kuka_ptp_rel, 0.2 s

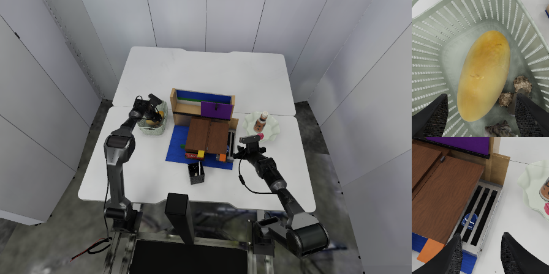R joints 20 68 -43 -1 21 2, 318 -192 230, 72 25 -65, 33 -94 0, 32. L joints -3 126 -104 5 46 23, 540 300 104, 42 5 -91, -42 -88 -24, 60. Camera -158 -44 1065, 52 3 -85, 9 -100 3

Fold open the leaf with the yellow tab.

R: GRIP(32.2)
L: PTP_REL {A1 -0.02, A2 -1.04, A3 -3.07, A4 -0.26, A5 4.20, A6 0.41}
L: GRIP(60.3)
